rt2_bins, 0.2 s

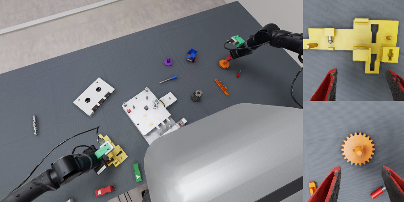R 481 -564 83, 26 -3 -97, -7 -100 2, 45. L 271 263 70, 9 -24 -97, -95 -32 -1, 53. Camera 169 76 773, 34 -15 -93, -40 -91 0

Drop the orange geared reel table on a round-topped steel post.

0 129 127 125 130 128 160 157 128 128 128 128 128 128 114
